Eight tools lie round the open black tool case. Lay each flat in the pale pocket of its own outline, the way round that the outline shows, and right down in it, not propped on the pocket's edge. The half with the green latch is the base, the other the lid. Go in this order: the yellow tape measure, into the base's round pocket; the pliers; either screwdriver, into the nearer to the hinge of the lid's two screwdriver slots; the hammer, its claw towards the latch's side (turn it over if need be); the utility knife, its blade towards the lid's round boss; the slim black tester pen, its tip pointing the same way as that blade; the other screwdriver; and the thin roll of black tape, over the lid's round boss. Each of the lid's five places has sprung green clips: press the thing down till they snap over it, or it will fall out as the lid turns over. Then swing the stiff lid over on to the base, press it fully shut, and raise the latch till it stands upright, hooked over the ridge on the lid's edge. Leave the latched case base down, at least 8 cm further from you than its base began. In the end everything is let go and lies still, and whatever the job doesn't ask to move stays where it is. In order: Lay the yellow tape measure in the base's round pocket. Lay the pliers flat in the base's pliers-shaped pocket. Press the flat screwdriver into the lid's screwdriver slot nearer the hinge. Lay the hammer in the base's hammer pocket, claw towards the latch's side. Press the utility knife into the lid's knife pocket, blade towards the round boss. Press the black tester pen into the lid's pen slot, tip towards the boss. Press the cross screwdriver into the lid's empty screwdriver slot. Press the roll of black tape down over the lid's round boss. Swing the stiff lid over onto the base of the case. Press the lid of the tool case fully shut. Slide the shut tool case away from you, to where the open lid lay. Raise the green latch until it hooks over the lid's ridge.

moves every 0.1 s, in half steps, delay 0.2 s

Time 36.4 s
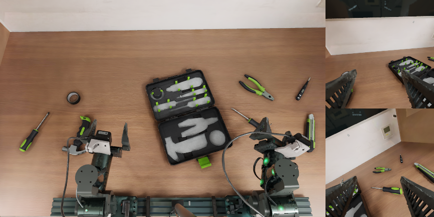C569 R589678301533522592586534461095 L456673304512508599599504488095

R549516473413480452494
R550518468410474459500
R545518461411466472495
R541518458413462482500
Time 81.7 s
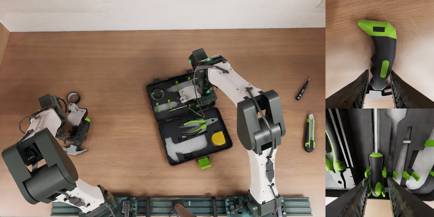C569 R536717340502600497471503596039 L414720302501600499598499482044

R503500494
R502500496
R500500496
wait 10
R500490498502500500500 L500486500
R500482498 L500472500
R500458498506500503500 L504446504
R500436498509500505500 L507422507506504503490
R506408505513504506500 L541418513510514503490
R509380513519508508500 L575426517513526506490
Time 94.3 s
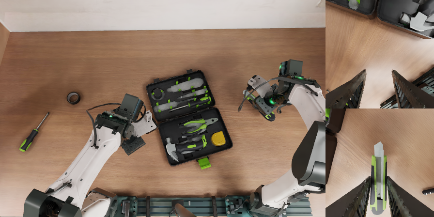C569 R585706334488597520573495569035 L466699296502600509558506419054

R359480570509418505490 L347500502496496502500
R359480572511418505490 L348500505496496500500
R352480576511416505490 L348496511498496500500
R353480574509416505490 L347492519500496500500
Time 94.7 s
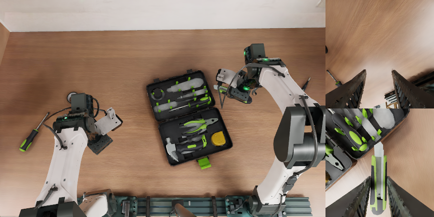C569 R563706343482597513541495591035 L441699296497600509568508428054

R355482570509416507490 L347492521502496500500
R371490558509426509490 L349494521502494498500
R382500549507436509490 L351496521502494498500
R409514524503458508490 L346496523502492498500
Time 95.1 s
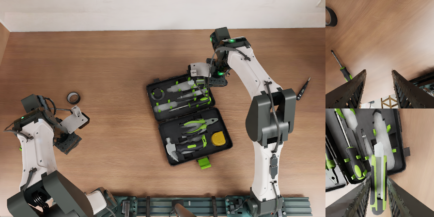C569 R537705356478598503494496600035 L411698295495600506578507437054

R428526510501474508490 L343498520502488498500
R454522495497488508490 L343502518502486500500
R466512496499494508490 L345506516500486498500
R478500499499498508490 L380526514500490498500
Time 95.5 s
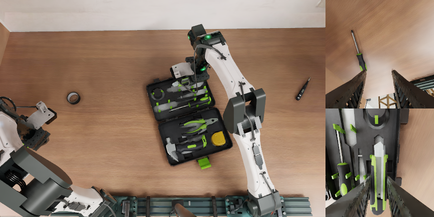C569 R523710359479598496472497596035 L384696298493600506584509446054

R486496500499498508490 L408544512500492498500
R490494503501500508490 L453552509
R490492501499500508490 L471548509
R492492499499500508490 L481532508
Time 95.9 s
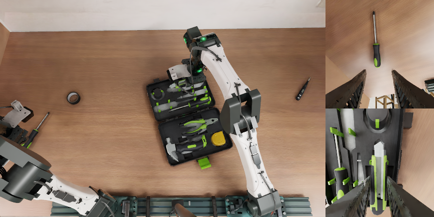C569 R521712358479598496470498595035 L367699298493600504588508453054

R490492503501500508490 L490526503
R494492501499500506490 L492526501
R496494500 L492526501
R498494504 L492526499
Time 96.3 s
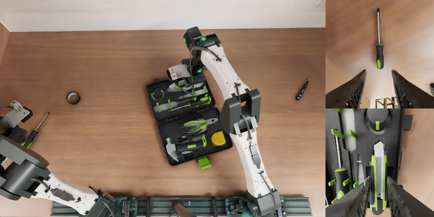C569 R520712358477597495470498595035 L365701299492600505588510454054

L492526499
L494520499
L496508504
L495498506
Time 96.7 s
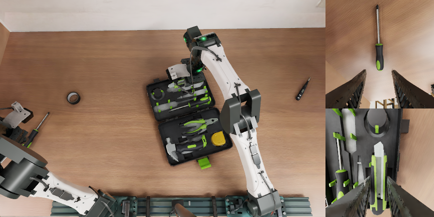C569 R519711358476597495470497595035 L364704299494600504588507453054

L497496506
R502504498 L495496506
R500504498 L498496504
L498496504
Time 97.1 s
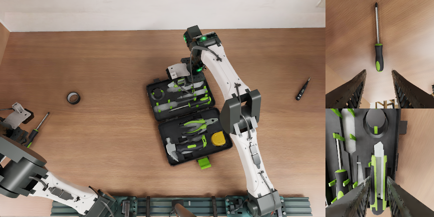C569 R519711359475597496470497595035 L364705299494600504588507453054

hold
hold
hold
hold
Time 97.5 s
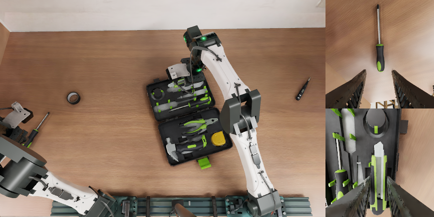C569 R519711359475597496470497595035 L364704299494600505588508453054

hold
R500500498
R498500498
R498500498500498500490
hold
R498502498
R500510496498498500490
R501520494496498500490
R501528492494498497490
R503534490492498497490
R501534490492498497490
R501530494494498497490
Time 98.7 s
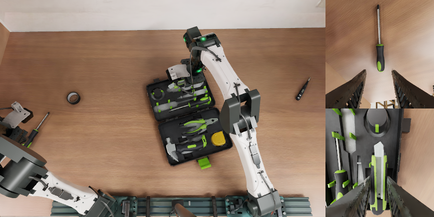C569 R519713358476597494470498595035 L364704299494600505588508453054

R501528494494498497490
R500520496
R500514498
R498522498
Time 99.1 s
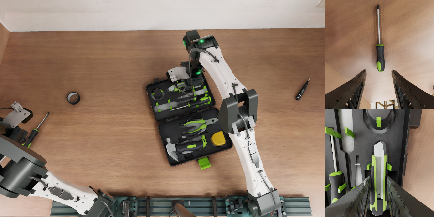C569 R519716358477597492470501595035 L364704299494600505588508453054

R500526498
R500530498
R500530496
R500530496
R500530496
R500530496
R500530496
R500530496
R500530496
R500528496
R500528496
R500528496
R501528494
R501528494
R501528494
R501524494
R500520496
R498510498498500500490
R496500500500500502490
R496496500
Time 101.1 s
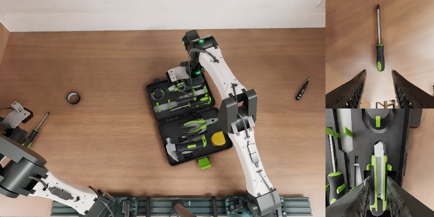C569 R519716358477597492470501595035 L364704299494600505588508453054

R496492500502500502490
R496492502
R496492500
R496492500
R496492500
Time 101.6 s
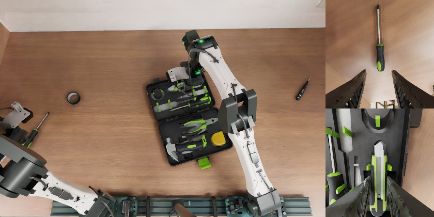C569 R519717358477597492470501595035 L364704299494600505588508453054

R496492500
R496490500
R496490500
R496490500
R496490500
R496490500
R498490500
R498490500
R498490500
R496494500
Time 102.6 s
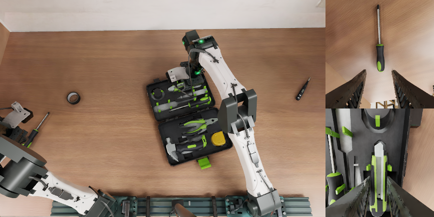C569 R519717358477597492470501595035 L364704299494600505588508453054

R496496500
R498502498
R498508498498500500490
R498514496
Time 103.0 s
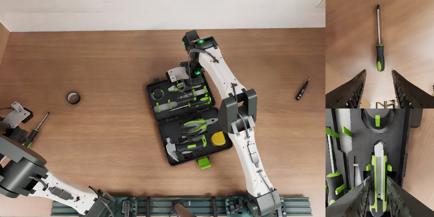C569 R519717358477597492470500595035 L364704299494600505588508453054

R498520498
R498522496496500500490
R498524496
R498522496
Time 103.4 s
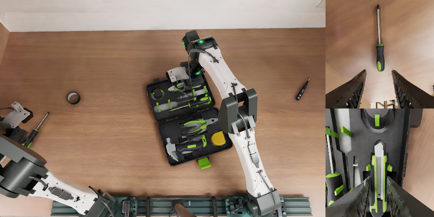C569 R519717358477597493470500595035 L364704299494600505588508453054

R498522496
R498522496
R498522496
R498522496
R498522496
R498522496
R498522496
R498522496
R498522496
R498522496
R498522496
R498522496
R498520496
R496518496
R492512497
R490506497498498500490
R490502497
R488500497500498502490
R488500497
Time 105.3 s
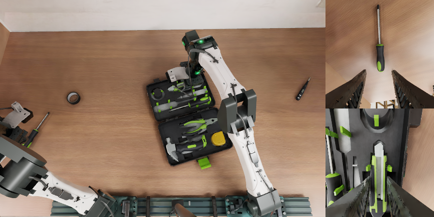C569 R519717358477597492470501595035 L364704299494600505588508453054

R488500497
R490502497
R490502497
R488500497
R489500495
R490500497
R491502495
R491500495
R493502495
R493500495
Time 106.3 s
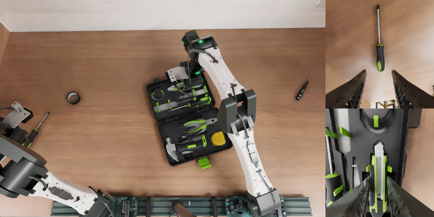C569 R519717358477597492470500595035 L364704299494600505588508453054

R493500495
R493500495
R493500495
R493500495
R493500495
R493502495
R493500495
R494502495
R500500496498500502490
R504500496498500504490
R506502497495500506490
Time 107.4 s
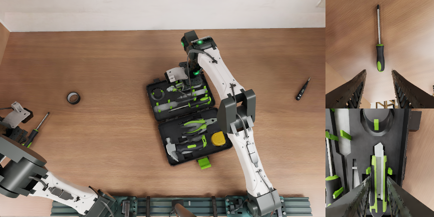C569 R518717358476597492469500595035 L364704299494600505588508453054

R507502495495500506490
R509502495496500504490
R509508493494500503490
R509514493492500501490
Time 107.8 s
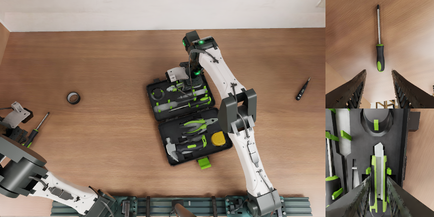C569 R518718358473596491470501595035 L364704299494600505588508453054

R511518491492500501490
R509522495494500501490
R511522491492500501490
R511522489492500499490
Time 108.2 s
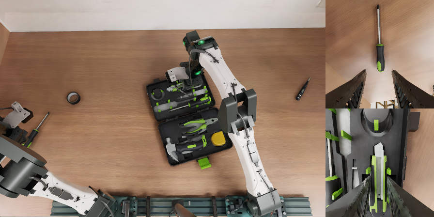C569 R518718358472596490470501595035 L364704299494600505588508453054

R511522491492500499490
R511522489492500499490
R511522491492500499490
R511522491492500499490
R511522491492500499490
R511522491492500499490
R511522491492500499490
R511522491492500499490
R511522491492500499490
R511522491492500499490
R511522491492500499490
R504510496496500500490
R500500500500500500490
R500500502500500500514
R502502500500500500510
R500502500500500500508
R506500501
R506500501
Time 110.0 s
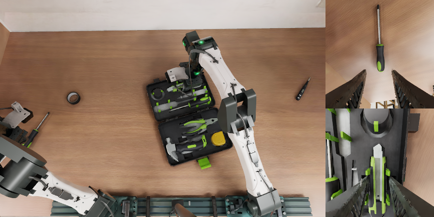C569 R517718358472595490470501595045 L364704299494600505588508453054

R506500501
R506490501
R506480501502500500500
R504456504508500501500
R504434502510500503500
R512408501514506504500
R519380508520510504500
R559372511520534502500
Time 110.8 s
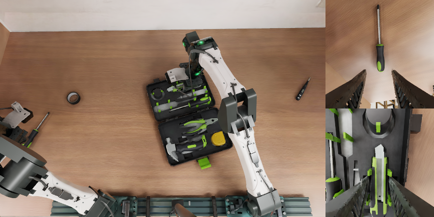C569 R517718357472595489469502595044 L364704299494600505588508453054

R599374511518558500500
R646396507509584495500
R680418513503600492500
R686438507497606490500
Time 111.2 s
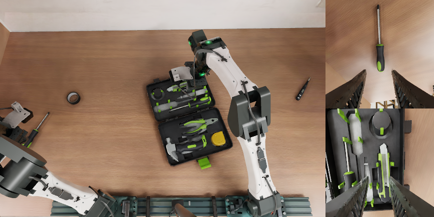C569 R523710354470595496482498598044 L364704299494600505588508453054

R677442504497606490500
R673440504499608490500
R677436504503610490500
R685434505505614491500
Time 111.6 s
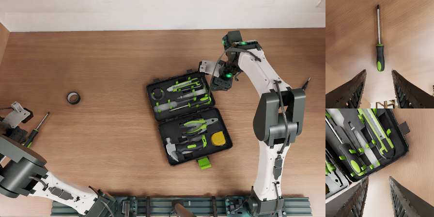C569 R550708353476597503532505595044 L364704299494600505588508453054

R689436502505614491500
R681438501505612493500
R675440498505608491500
R675440498507610491500
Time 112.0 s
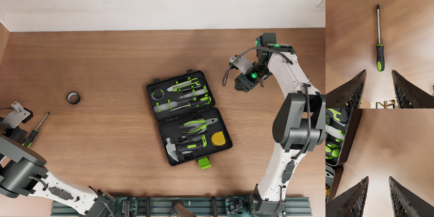C569 R577707352484598509577507564044 L364704299494600505588508453054

R681438499509612489500
R689436500509614489500
R693438502509614489500
R688456497507612491500
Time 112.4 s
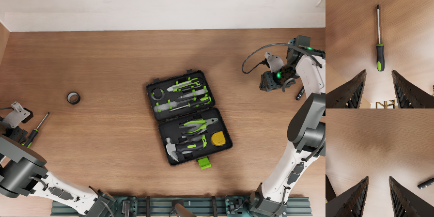C569 R603705351492599513599506516044 L364704299494600505588508453054

R680472491505610491500
R642490490503588490500
R608498492505568491500
R567500494505542491500
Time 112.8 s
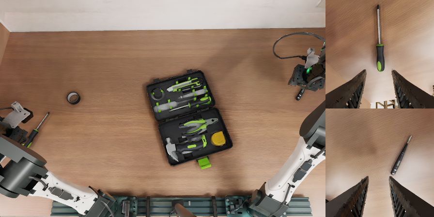C569 R626704351501599515595504469044 L364704299494600505588508453054

R546496499505526491500
R532484498505516491500
R527482493503512492500
R525480491501510492500
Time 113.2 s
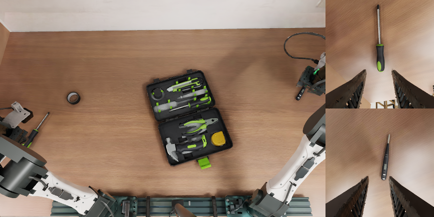C569 R637709351505599515584504446044 L364704299494600505588508453054

R525476493501510492500
R527476493501510492500
R527476493503510490500
R523476495503506492500
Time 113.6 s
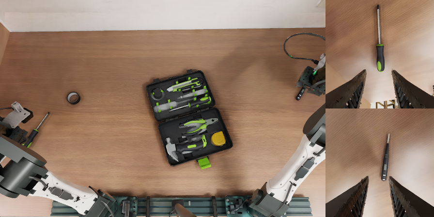C569 R637709351505599514583504445044 L364704299494600505588508453054

R519476496503504494500
R514478498503504494500
R508478501
R504478504
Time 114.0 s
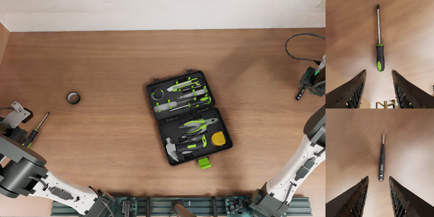C569 R639709350508599513582501443044 L364704299494600505588508453054

R501478506
R501480506
R501480506
R501484506
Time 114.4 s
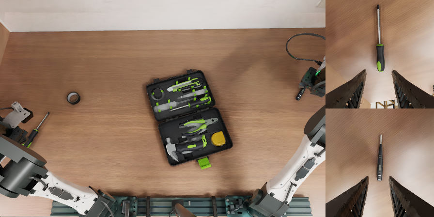C569 R640709349509599513581500442044 L364704299494600505588508453054

R500490504
hold
hold
hold
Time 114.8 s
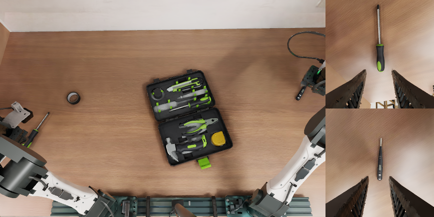C569 R640706350510598515581500442044 L364704299494600505588508453054

hold
R496518498498500504500
R497534494
R495560491493500505495
R493586487489502509495
R490592485485502510500
R490602483483502512500
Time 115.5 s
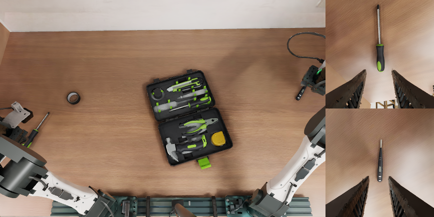C569 R640707351511598516581501442042 L364704299494600505588508453054

R490594483485500510500
R492574485487500509500
R492558485491500507500
R492556485491500507500
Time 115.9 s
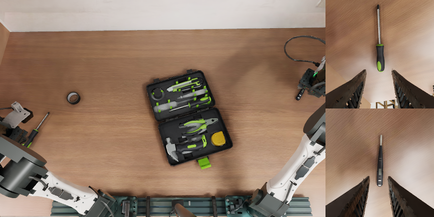C569 R640713351509599513581500441040 L364704299494600505588508453054

R490556485489500507500
R490556483489500509500
R490550485489500507500
R491536487493500505500
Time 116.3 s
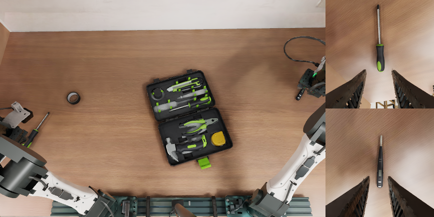C569 R640715351509599513581500441040 L364704299494600505588508453054

R497516494
hold
hold
R500504500500500502460
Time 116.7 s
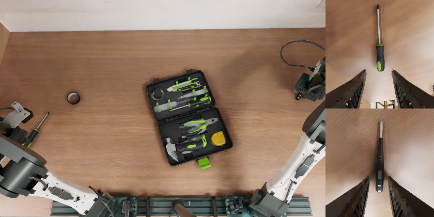C569 R639720349507599509581500441040 L364704299494600505588508453054

R500502500500500502460
R500502498498500500485
R500502498498500500485
R500502498500500500485
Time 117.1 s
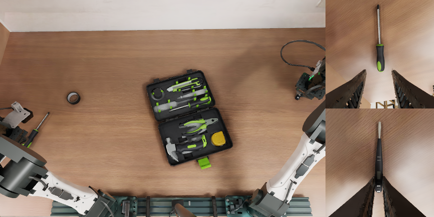C569 R639720349506599510581501441016 L364704299494600505588508453054

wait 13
R500488498
R500476498
R494448499498496500490
R488422503500490500490
R461414520506464497490
R434412535511438493490
R385416535511406495490
